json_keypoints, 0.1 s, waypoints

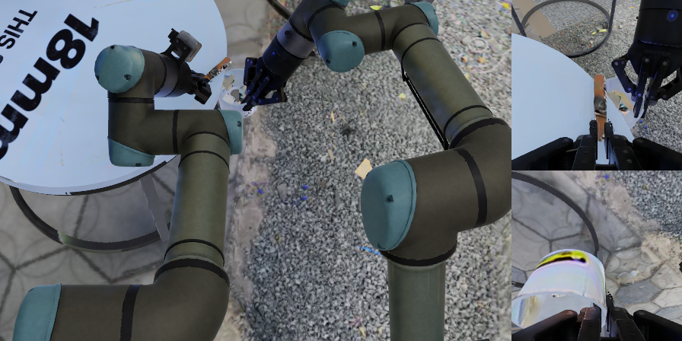R 641 68 441, -27 59 -76, -93 -37 4, 7. L 665 158 528, 34 -43 -84, -81 -59 -3, 10. Camera 2 173 1655, 37 -7 -93, -19 -98 0
{"right": {"points": [673.4, -3.2, 531.7, 653.1, 72.7, 440.1, 628.3, 62.7, 441.2]}, "left": {"points": [624.3, 209.5, 628.4, 653.0, 149.3, 527.5, 677.0, 166.9, 528.2]}}

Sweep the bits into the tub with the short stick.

{"right": {"points": [673.4, -3.2, 531.8, 649.9, 71.5, 440.3, 631.4, 64.0, 441.1]}, "left": {"points": [616.8, 204.9, 630.4, 649.2, 147.2, 529.8, 665.4, 158.9, 530.3]}}
